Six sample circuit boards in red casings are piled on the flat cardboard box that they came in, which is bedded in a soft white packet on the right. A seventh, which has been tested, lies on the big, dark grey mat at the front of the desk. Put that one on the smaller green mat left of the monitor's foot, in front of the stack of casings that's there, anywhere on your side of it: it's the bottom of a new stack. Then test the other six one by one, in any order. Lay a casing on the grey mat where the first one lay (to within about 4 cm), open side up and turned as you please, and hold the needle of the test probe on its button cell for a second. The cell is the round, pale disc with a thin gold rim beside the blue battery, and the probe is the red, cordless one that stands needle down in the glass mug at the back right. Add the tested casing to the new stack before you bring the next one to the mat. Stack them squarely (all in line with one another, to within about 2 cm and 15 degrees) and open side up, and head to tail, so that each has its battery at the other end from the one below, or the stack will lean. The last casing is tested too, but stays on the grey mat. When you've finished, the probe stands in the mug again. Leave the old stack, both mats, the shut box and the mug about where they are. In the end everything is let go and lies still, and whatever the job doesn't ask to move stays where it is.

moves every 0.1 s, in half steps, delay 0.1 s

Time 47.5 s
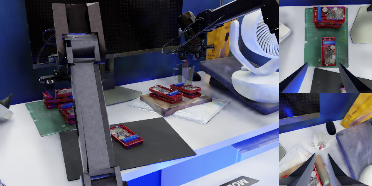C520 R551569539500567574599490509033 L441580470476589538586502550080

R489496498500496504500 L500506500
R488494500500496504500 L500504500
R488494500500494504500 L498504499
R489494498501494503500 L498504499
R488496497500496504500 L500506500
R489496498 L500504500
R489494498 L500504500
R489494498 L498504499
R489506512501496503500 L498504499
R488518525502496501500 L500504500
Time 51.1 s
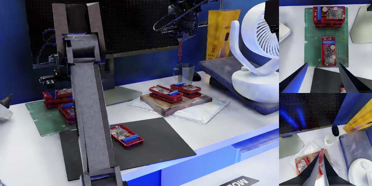C520 R536548521492571570596488524009 L441580470476589538586502550080

R436510375493482505491 L498504499
R435508377493482505491
R436510378491482504492
R437512376492482502492
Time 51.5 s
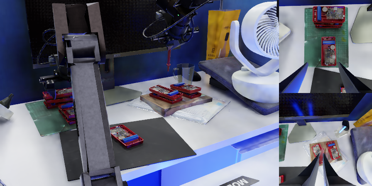C520 R524551498482574565593490536009 L441580470476589538586502550080

R438514375492482502492
R437516376492482502492
R439516377491484504492
R438520379490484501492
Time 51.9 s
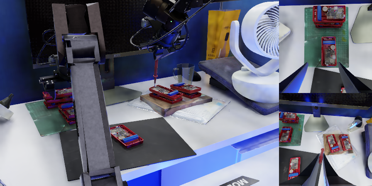C520 R511554474474576559587493548009 L441581469476589538586502550080

R436524378490482501492
R436524378490482501492
R437522381490484501492
R437522381490484501492
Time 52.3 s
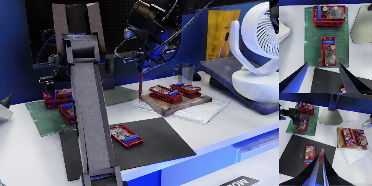C520 R499558451467579551581495559009 L441581469476589538586502550080

R449520397491486499492
R459518412491488499492
R473522443494492499492
R484528463494494499492
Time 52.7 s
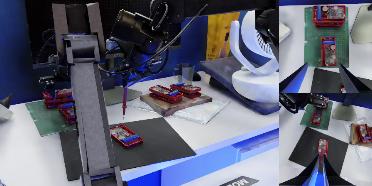C520 R490563434464581546576497565009 L441581469476589538586502550080

R492526482496496500492
R495524488
R496514491
R496502491
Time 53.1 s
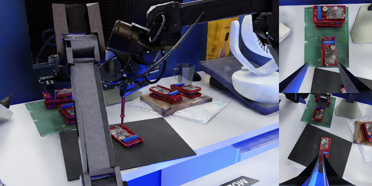C520 R490568433464582546575496566009 L441581469476589538586502550080

R496496491
R498498492
R498498492
R499498495
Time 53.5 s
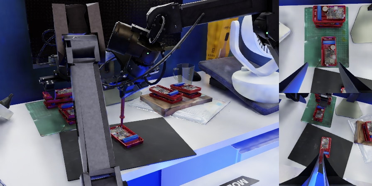C520 R489567433464581545575497566009 L441581469476589538586502550080

R499498495
R499496495
R500498496
R500498496
R499496495
R499496495
R499496495
R500496496
R500496496
R500510488
R500524484
R499528486
R498522492
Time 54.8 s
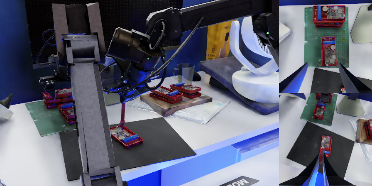C520 R490572431464582545575497566009 L441581469476589538586502550080

R498518496
R498520496
R497518498
R496516495
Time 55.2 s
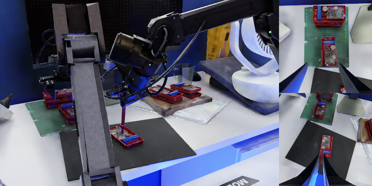C520 R490573430463580546575496566009 L441581469476589538586502550080

R496516495493500500491
R496516495493500500491
R496516495493500500491
R496516495493500500491
R496516495493500500491
R496516495493500500491
R496516495493500500491
R496516495493500500491
R496516495493500500491
R496516495493500500491
R496516495493500500491
R496516495493500500491
R496516495493498500491
R496516495493500500491
R494516494493498500491
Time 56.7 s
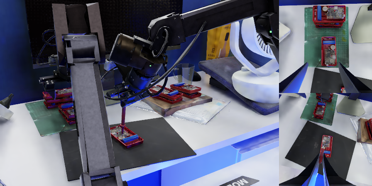C520 R490573430463580546575497566009 L441581469476589538586502550080

R496516495494500499491
R496516495494500499491
R496516495494498499491
R496516495493498500491
R496516495493498500491
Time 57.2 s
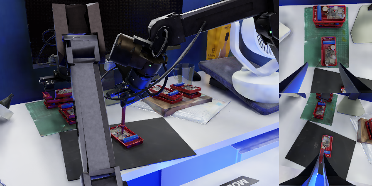C520 R490573430463580546575497566009 L441581469476589538586502550080

R496492495493500500491
R495470497494500499491
R511454520496504500491
R531446543501508498491
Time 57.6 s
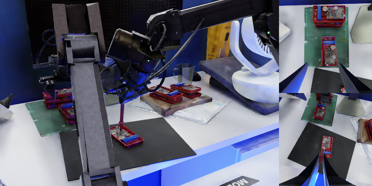C520 R489569431463581545576498565009 L441581469476589538586502550080

R550452577504516500491
R563456608508522502491
R568460622511524504491
R566462621511524504491
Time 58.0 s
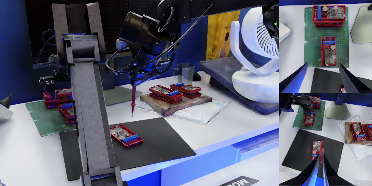C520 R500561450469579553584497554009 L441581469476589538586502550080

R566460619511522504491
R564460618511522504491
R564464618511522504491 L519500488
R566466619511524504491 L536500477503498499500
